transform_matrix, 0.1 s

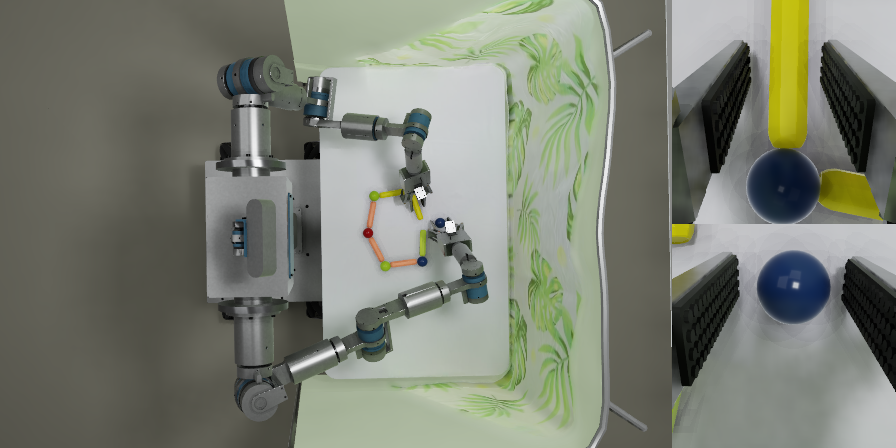R 543 25 26, -5 34 -94, 99 16 0, 48. L 469 84 27, 16 -44 -88, -94 -35 0, 33. Camera 163 26 1991, 2 0 -100, 100 -2 2
right matrix: -0.152 0.987 -0.052 0.543 0.927 0.161 0.338 0.025 0.342 0.003 -0.940 0.026; gripper: 0.048
left matrix: 0.312 -0.936 0.164 0.469 -0.826 -0.353 -0.439 0.084 0.469 0.002 -0.883 0.027; gripper: 0.033

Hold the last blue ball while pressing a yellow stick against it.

right matrix: -0.145 0.988 -0.050 0.544 0.928 0.154 0.340 0.024 0.344 0.003 -0.939 0.025
left matrix: 0.308 -0.938 0.160 0.469 -0.830 -0.347 -0.437 0.083 0.466 0.002 -0.885 0.025; gripper: 0.035
